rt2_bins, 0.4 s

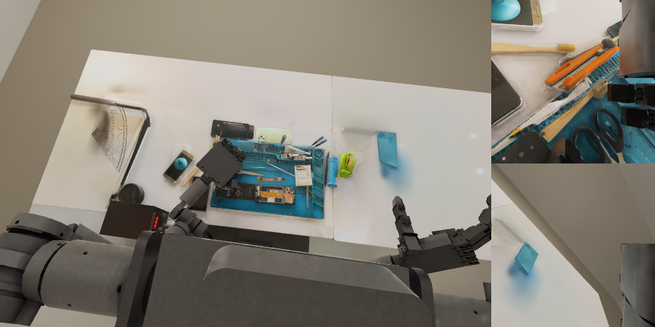R 250 -449 307, 93 1 -37, -2 100 -2, 162, tips -100 4 163, -213 -171 120, -193 -197 119, -52 -80 42, -35 -102 40. L 360 168 28, 5 25 -97, 99 12 9, 60, tips -107 46 148, -137 119 142, -104 127 147, -47 84 40, -29 104 40. Camera 87 50 1035, 29 4 -96, 14 -99 0

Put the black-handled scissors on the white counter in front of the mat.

0 128 128 128 128 128 128 0 128 128 128 128 128 128 128 128 128 128 128 128 128 128 128 129 129 135 128 128 128 169 128 128 128 128 128 128 128 128 128 128 128 128 128 128 128
